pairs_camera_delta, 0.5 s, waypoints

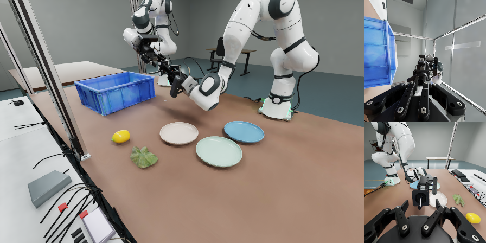R -121 -326 913, 66 69 -31, -66 34 -67, 83. L -89 -303 896, -69 -65 32, 30 -65 -69, 18. Camera 479, 0 -87 -49

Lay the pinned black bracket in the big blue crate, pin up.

R: position x=+12 y=+4 z=-6 rotation rx=-1.5 ry=+0.5 rz=-1.1 grip=-1 | L: position x=-4 y=+1 z=+0 rotation rx=-0.1 ry=-0.6 rz=+0.6 grip=-17
